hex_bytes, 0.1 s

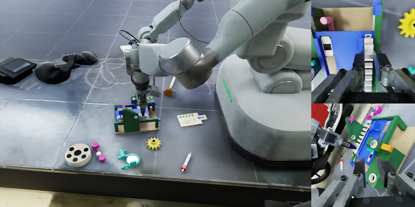R -82 731 1001, -11 44 -89, -55 72 43, 21. L -59 776 831, 0 100 -2, 15 -2 -99, 14. Camera 873, 0 65 76, 100 0 0

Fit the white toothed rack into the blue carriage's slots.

800800800800800800CCD80080480E800800800FFF
